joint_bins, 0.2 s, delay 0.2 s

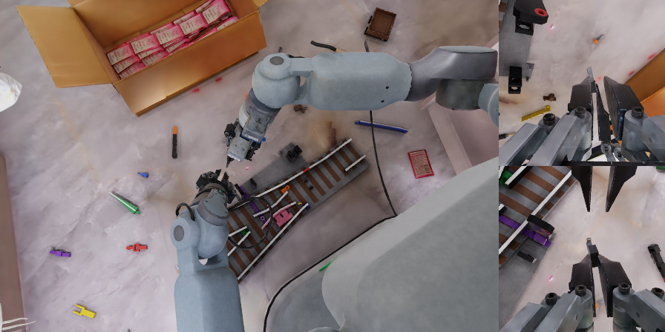R joints -24 71 -35 84 -25 -12 -67, 390 104 183, -4 45 -89, 79 56 24, 7. L joints 81 -58 -18 -117 -155 -37 -46, 364 143 201, 44 -36 -82, 85 47 24, 12. Camera 151 199 1089, 21 -14 -97, -55 -84 0

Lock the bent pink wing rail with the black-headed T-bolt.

136 125 108 146 118 122 121 0 128 128 128 128 128 128 128 30
